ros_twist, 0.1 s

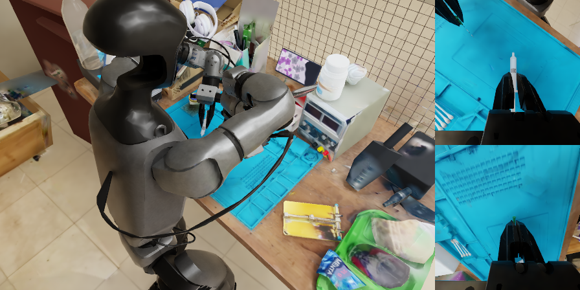R 216 -1 36, -4 -4 -100, -99 12 3, 3. L 222 135 36, -48 -38 -79, -68 73 7, 9. Camera -145 -408 688, 40 53 -75, 79 -61 0

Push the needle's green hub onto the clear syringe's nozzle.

right_twist: {linear: {x: 0.029, y: -0.008, z: 0.004}, angular: {x: 0.26, y: 0.07, z: -0.68}}
right_gripper: {position: 0.000}
left_twist: {linear: {x: 0.010, y: -0.019, z: 0.008}, angular: {x: 0.05, y: 0.24, z: 0.41}}
left_gripper: {position: 0.000}
